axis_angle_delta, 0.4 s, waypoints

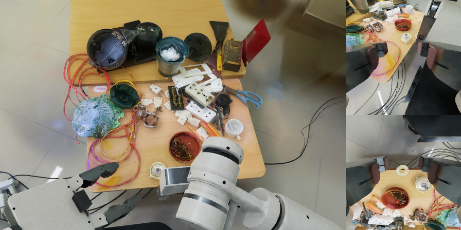R 334 -205 5, 0 1 -100, 5 100 1, 101. L 364 -35 78, 39 -68 -62, -87 -50 0, 102. Base. Camera 234 -71 813, 42 -16 -90, -12 -99 12

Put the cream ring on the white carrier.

right position: 0.2 -0.2 -0.7; rotation: -0.90 -0.23 0.37 0.4; gripper: 10.1
left position: 0.0 0.0 0.0; rotation: 0.80 0.41 0.43 0.1; gripper: 10.1
base: 0.0 0.0 0.0
